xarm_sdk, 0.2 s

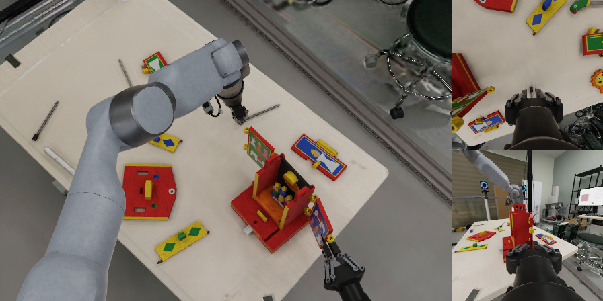R 505 108 110, 39 90 -21, 92 -40 0, 8. L 599 488 24, 16 -5 -99, 28 96 -1, 26. Camera 106 -6 1335, 28 31 -91, 74 -67 0
right.set_servo_cartesian([505.0, 107.9, 109.8, 179.9, -78.1, 66.8])
right.set_gripper_position(75)
left.set_servo_cartesian([599.1, 487.7, 24.3, -179.5, 9.5, 163.7])
left.set_gripper_position(249)

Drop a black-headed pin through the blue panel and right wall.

right.set_servo_cartesian([504.8, 107.9, 109.8, 179.6, -78.0, 67.0])
right.set_gripper_position(0)
left.set_servo_cartesian([602.4, 487.5, 15.1, -179.3, 9.8, 164.0])
left.set_gripper_position(253)
